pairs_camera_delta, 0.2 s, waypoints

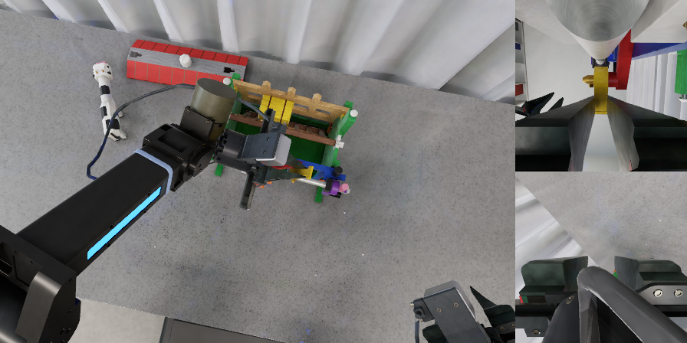R 288 180 485, 23 -44 87, -75 49 45, 34. L 71 1 577, 93 30 23, 25 -95 20, 12. Camera 768, 1 -21 -98

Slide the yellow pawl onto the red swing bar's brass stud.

R: position x=+0 y=+0 z=+0 rotation rx=+0.3 ry=+0.3 rz=+0.6 grip=+1 | L: position x=+0 y=-1 z=+0 rotation rx=+0.0 ry=+0.4 rz=-0.4 grip=-12
